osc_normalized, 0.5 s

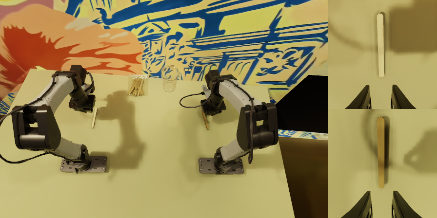R 232 -266 86, -4 -1 -100, 18 -98 0, 23. L 234 312 100, -1 0 -100, 0 -100 0, 23. Camera -192 -32 925, 47 -2 -88, 1 -100 2

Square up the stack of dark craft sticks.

[-0.020, -0.005, 0.024, -0.003, -0.014, 0.000, 0.51, 0.000, 0.000, 0.000, 0.000, 0.000, 0.000, 0.51]
